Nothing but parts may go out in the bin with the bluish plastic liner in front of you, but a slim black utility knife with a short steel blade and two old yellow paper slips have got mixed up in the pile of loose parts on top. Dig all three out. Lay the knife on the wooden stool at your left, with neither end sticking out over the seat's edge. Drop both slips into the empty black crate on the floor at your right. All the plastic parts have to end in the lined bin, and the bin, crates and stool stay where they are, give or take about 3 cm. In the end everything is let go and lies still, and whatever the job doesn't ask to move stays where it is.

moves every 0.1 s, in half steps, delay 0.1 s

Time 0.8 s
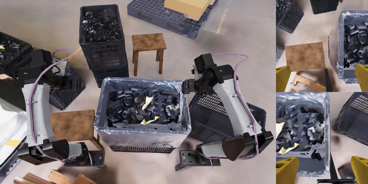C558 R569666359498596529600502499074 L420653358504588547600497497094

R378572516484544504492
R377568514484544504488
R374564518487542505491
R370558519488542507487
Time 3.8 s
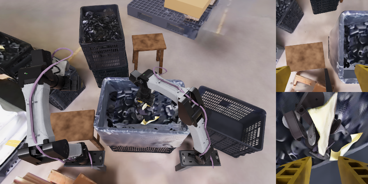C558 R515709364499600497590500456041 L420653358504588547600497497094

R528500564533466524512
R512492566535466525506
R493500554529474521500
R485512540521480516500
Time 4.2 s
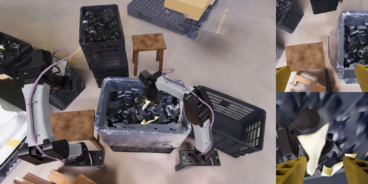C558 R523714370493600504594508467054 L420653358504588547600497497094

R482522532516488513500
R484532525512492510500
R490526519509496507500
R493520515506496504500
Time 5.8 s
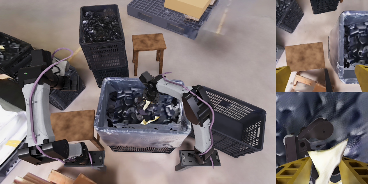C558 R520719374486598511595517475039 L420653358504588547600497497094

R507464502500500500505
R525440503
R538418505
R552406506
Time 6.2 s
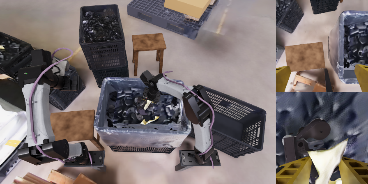C558 R522717375487599510596515475039 L420653358504588547600497497094

R555396505
R536416499
R517442494
R505466490
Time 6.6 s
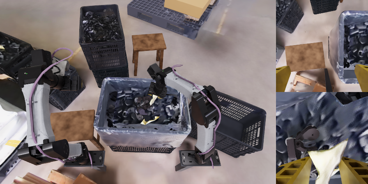C558 R530707377487599511595516473039 L420653358504588547600497497094

R498472490
R495472493
R494472496
R494476500
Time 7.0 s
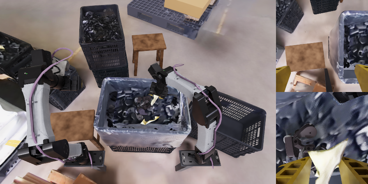C558 R531706376487599509595515474039 L420653358504588547600497497094

R494484502
R498496501
hold
R500504500
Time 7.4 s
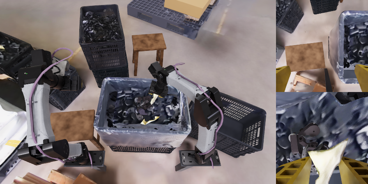C558 R530703376486598511595517475039 L420653358504588547600497497094

R500504500
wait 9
R517496500
R537488501499502498500
R569474502500504496500
R599458501502506495500
R630446500503508492500 L514510503497498499500
R649442497503508490500 L528520506495496498500
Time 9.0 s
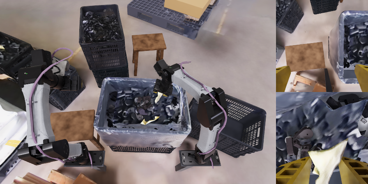C558 R539699377486598513595517473039 L420653358504588547600497497094

R661454495502506489500 L553540510490490497490
R666468493499504485500 L568556517490486495490
R669486490497502486500 L588570522487478494484
R668498492499500485500 L597578530486470492489
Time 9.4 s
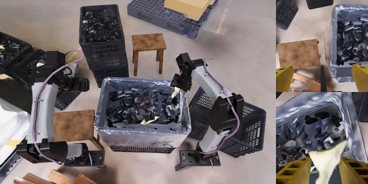C558 R564690380490598517593515466039 L431660358507591541600494496083

R667504490499500485500 L606586537485466493484
R664504494499498485500 L609592540485462493489
R661512497501498487500 L612592541485460493483
R659522497501498487500 L613590539485460493489
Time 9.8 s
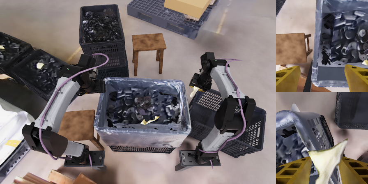C558 R592690380495598517591511460039 L451674361507595530599491505062

R655544503503498486500 L613590539484460491484
R651566509501498487500 L617590537484462491489
R644592512501498487500 L617588539486462490484
R640604513501500487500 L624584539489464487489
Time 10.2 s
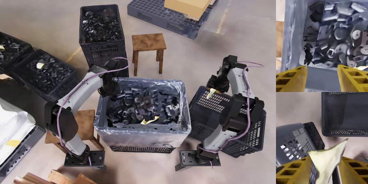C558 R617695379501598518590507457039 L470691365505598518598491520042

R630614515503500486500 L609588534487466488486
R627620518507502485500 L593594527486468486492
R620628519507502485500 L565594520485472489500
R618632519507504485500 L548590514485476489500
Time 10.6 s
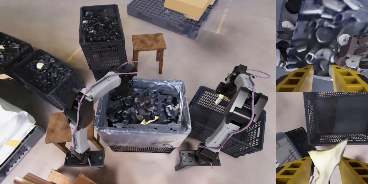C558 R636713379505598518589504454039 L486706369507599511593489534026

R618632519509504484500 L530570510490480491500
R620630517509504484500 L519556506493486492500
R619630515509506484500 L508536499494490496500
R621628514509506484500 L502526495493494498500
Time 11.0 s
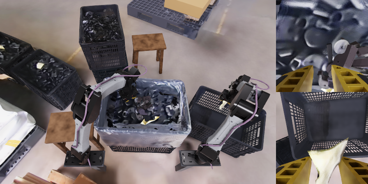C558 R652734380509598518587501451039 L491716372512599508590486542026

R619616521511506483500 L499522492494496500500
R617606522513506482500 L498520488493498503500
R601586518511506483500 L495520487493498505500
R584574513508504486500 L493520488493498505500
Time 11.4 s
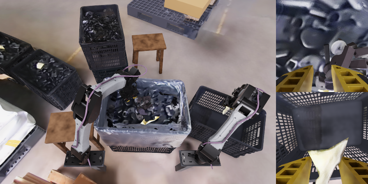C558 R668754381514597520585499448039 L492717372513599508589484544026

R561554509505502490500 L494518489493498505500
R546540508505502490500 L495512491495500504500
R529526502502502493500 L496506495
R520518497 L496500495
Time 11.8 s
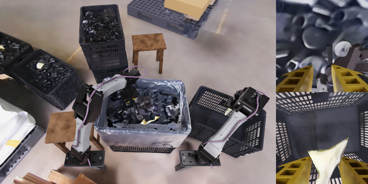C558 R676761382518596522585497447039 L492719371512599506588487545026

R516514496500502496535 L497498497
R513516495501502497535 L499498496
R512516493499502498521
R512516493
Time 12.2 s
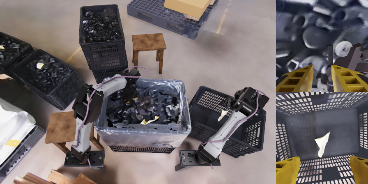C558 R677761383519595523585496447073 L491719371511599506589487545026

R510516492
R506510493
R504504499
hold
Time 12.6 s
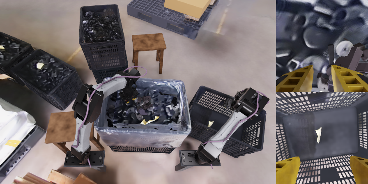C558 R678763382519596522584495446073 L491719371511599505589488545026

hold
hold
hold
L506518498498494501489
L511536494497490503489
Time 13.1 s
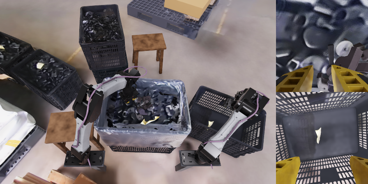C558 R678763382520595522584495446073 L491719371511599505588488545024

L511552494497490503493
L509562495497492503500
L504560500501494502500
L505554507
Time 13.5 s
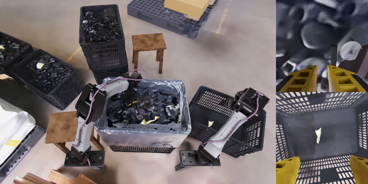C558 R678763382520595522584495446073 L492726369509600503588491547015

L506538511
L506524511
L513514512504498500507
L518510514503498501507
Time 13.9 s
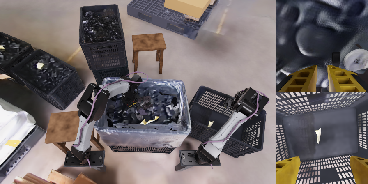C558 R678763382520595522584495446073 L493730369510599503587490548016

L525508516503498501512
L529504521502498499508
L521500516502498499505
L513502512502498499516
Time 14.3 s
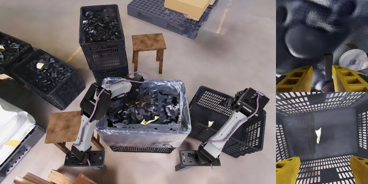C558 R678763382520595522584495446073 L496731371509599504587490548029

L507504506501498502516
L507504506500498500508
L507504506
L507504506
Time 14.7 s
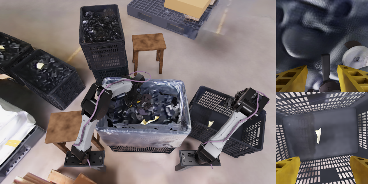C558 R678763382520595522584495446073 L496731371509600504587490548044

L507504506
L505510507502498499490
L504516505502498499490
L503516503502500499494
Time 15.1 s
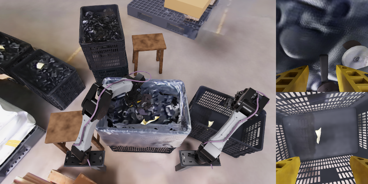C558 R678763382520595522584495446073 L497731371509600504587490549037

L501518504502500499489
L501524504502500499489
L499526503500500500494
L496518500
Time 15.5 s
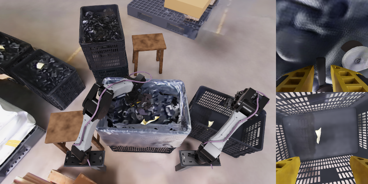C558 R678763382520595522584495446073 L498733372510599505587489549024

L495512498
L495512498
L495512498
L495512498
L495512498
L495512498
L497510497
L497510497
L497510497
L497510497500500500495
L497510499500500500495
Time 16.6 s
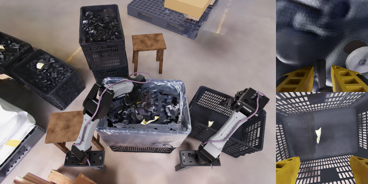C558 R678763382520595522584495446073 L498734372510599504587489549023

L497508499501500502490
L497506499501500502490
L500506500500500500492
L501506504501500497494
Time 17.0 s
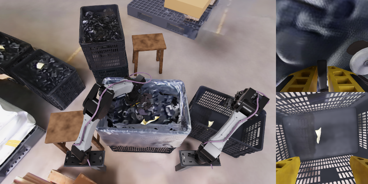C558 R678763382520595522584495446073 L497734372508600504587491549013

L501506504501500497495
L503506503501500497495
L487504500501500497505
L470500501
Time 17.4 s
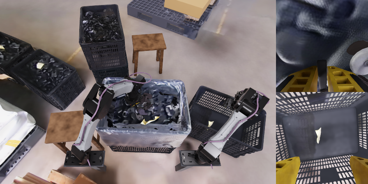C558 R678763382520595522584495446073 L497734372508600504587491549012

L456498497
L438494495
L428480495
L414466494497500510500
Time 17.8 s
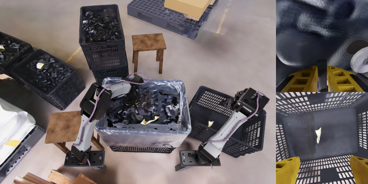C558 R678763382520595522584495446073 L496734372515599506586484548012

L417430491496500512500
L429394488498504511500
L446360488500506506500
L457338493505506502500
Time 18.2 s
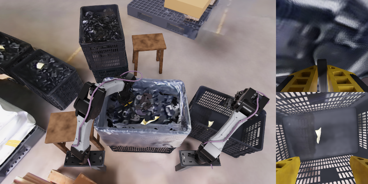C558 R678763382520595522584495446073 L485730371510600503586490551012

L460342496506504500500
L458360490
L466402483
L474436482497504503500
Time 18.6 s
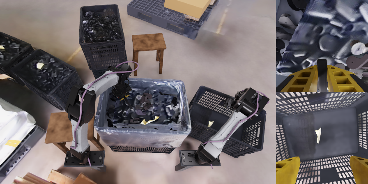C558 R678763382520595522584495446073 L481711373511599506586488550012

L483456483
L488460490
L490458497
L491458499506504498500
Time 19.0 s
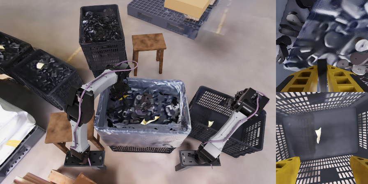C558 R678763382520595522584495446073 L479710370509600502586491550012

L494462500506502498500
L496470500
L498484501
hold
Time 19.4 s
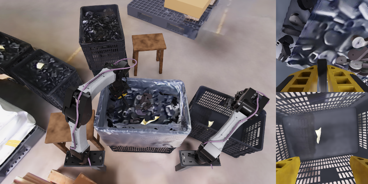C558 R678763382520595522584495446073 L479704370510599505587489549012

L497504499
L498504501
L500504500
L500504500
L500504500
L500504500
L500504500
L500504500
L499504498
L499504498
L499504498
L499504498
L499504498
L499504498
L499504498
R488486496 L486488497
R478474493 L470472494
R456448487499502503500 L441450490498496501500
R446412488500504500500 L416428487500494500500
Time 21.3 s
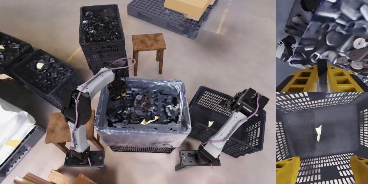C558 R675765379517596520584496446073 L476704370509600504586490550012

R435366497503504497500 L384424482502494499500
R425344500505506496500 L360434476502494499500
R413342490502508499500 L345462469497496499500
R404352478499510503500 L343484463496498500500
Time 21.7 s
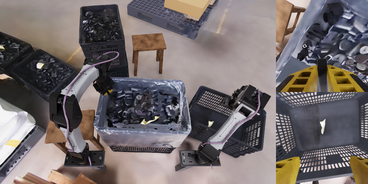C558 R664749378517597519584497446073 L456694370509599506581490557012

R396364467494510507495 L348502465496502500500
R390370458492510507495 L351506469497504499500
R389370454490510508500 L355520473499504498500
R387370451490512508500 L357532479501506497500
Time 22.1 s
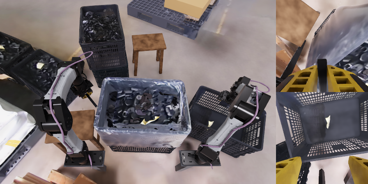C558 R649727376515597519583498444069 L427695364507600503576493564012

R387374449488512509500 L367558482503506497500
R384378443486512509500 L373576492504506499500
R375388440486514509500 L386604498504506499500
R371392442488514509500 L393624504504504499500
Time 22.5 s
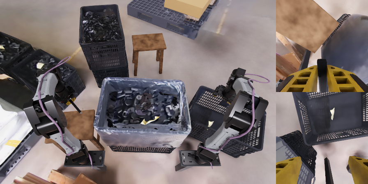C558 R632708372512598515582499443069 L404703358508600501572494569012

R360406442490514508495 L400638508504504500500
R356420441490516508495 L402640513508502503500
R351446439489518506495 L408644516508500505500
R351464439489518506500 L410644517508500505500
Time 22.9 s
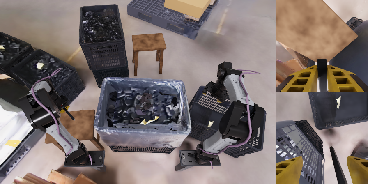C558 R608695367508599511582500442065 L388725355510599498570494571012

R353484440491520505500 L425638518508500505500
R357500439491522504500 L442632517508502505500
R359514438491524504500 L465618520511504507500
R359516444493524503500 L480610520511506507500
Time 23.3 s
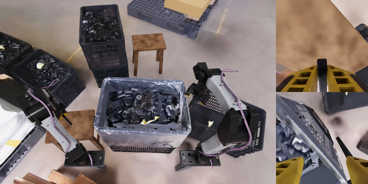C558 R582693361504600507581501441063 L378747355510599498568494573012

R361518448493524505495 L489588517508504505500
R362522452493524505495 L491572516508504503500
R361526454491524505500 L493554515506502504500
R355522461494524507500 L494546513505502502500
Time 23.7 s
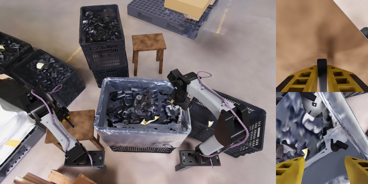C558 R557697353504600503579499439059 L377760355509600500569494572012

R351514467497524508500 L497534508
R348514470497522510500 L500522506
R361530471497522510500 L500514506
R374546471497522510500 L500512506
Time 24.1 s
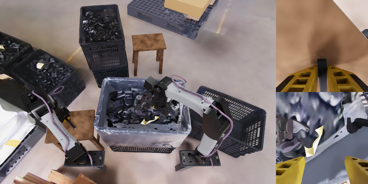C558 R532702347501600500577499436059 L376763356508600501569494572012

R411564478497520508500 L501512504
R437572485497518510500 L503510503
R464560496499514509500 L503510503
R484552497498510507500 L503506503
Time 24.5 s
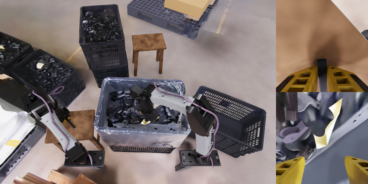C558 R518713344498600497573499431059 L376764356508600501569494572012

R493532498500506504500 L501504504
R499516496 L501500504
R502506495
R506504493
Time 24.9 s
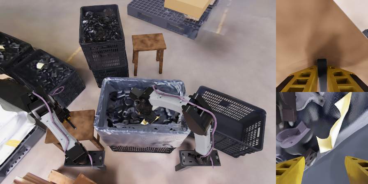C558 R516717344495600498571502429059 L376765356508600501569494572012

R508504493
R510504492
R508502493
R505500496
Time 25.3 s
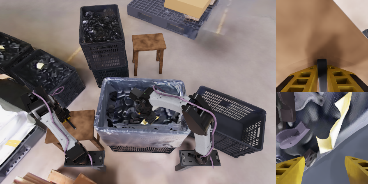C558 R516718344496600497570501429059 L376765356508600501569494572012

R501496497
R501496497
R501496497
R501496497
R500496500
R500496500
R500496500
R500496500
R500496500
R500496500
R500496500
R500496500
R500496500
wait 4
R498518501499502503495 L498500501500500500534
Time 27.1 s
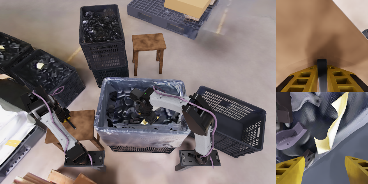C558 R517718343496600497570500429059 L376765356508600501569494572012

R499536503498504505495 L498502501500500500534
R499550503498504505500 L500500500500500500520
R498556505 L503502490
R492558507 L501486491
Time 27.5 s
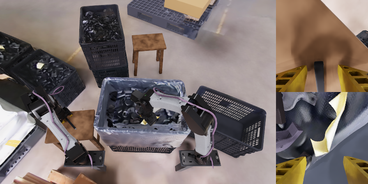C558 R517721342495600495570500428054 L376765358508600503569492572045

R493562509 L501470491
R494570507 L501448491
R496572506 L499426492
R496556506 L496404495
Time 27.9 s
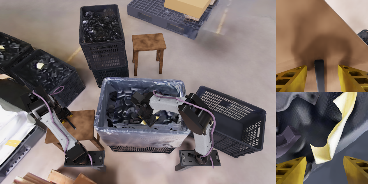C558 R517727342494600496570502428054 L376763357509600502569492572045

R496540506 L495398498
R498528505 L497406497
R501526502 L498422494
R503526501 L498438494
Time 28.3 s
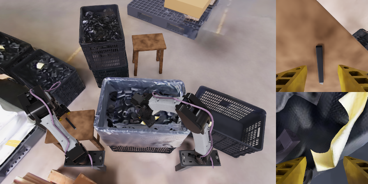C558 R516730343493600497570503428054 L376752358508600503569492572045

R504524499 L496444495
R504516500 L495446498
R503506501 L494444500
R501504502 L492444501
